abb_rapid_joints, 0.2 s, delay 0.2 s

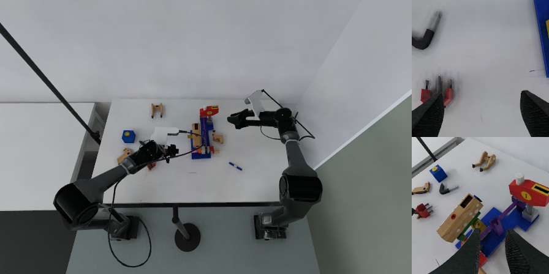R joints -3 94 -74 59 61 -69, 384 -154 260, 39 75 -54, 74 -60 -30, 26. L joints -41 82 -56 22 48 -51, 286 140 146, 44 4 -90, -1 -100 -5, 73. Camera -120 -36 980, 50 -1 -87, 0 -100 1
T_ROB_R: MoveAbsJ [-3.2,93.7,-74.3,59.2,61.2,-68.9], vmax, fine, tool0;
T_ROB_R: g_MoveTo 26.3;
T_ROB_L: MoveAbsJ [-40.7,82.1,-55.8,22.1,48.1,-50.7], vmax, fine, tool0;
T_ROB_L: g_MoveTo 72.8;

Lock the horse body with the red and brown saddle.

T_ROB_R: MoveAbsJ [-2.4,91.8,-74.9,57.8,61.6,-67.8], vmax, fine, tool0;
T_ROB_R: g_MoveTo 26.2;
T_ROB_L: MoveAbsJ [-30.5,78.1,-45.7,13.0,40.3,-36.8], vmax, fine, tool0;
T_ROB_L: g_MoveTo 73.1;
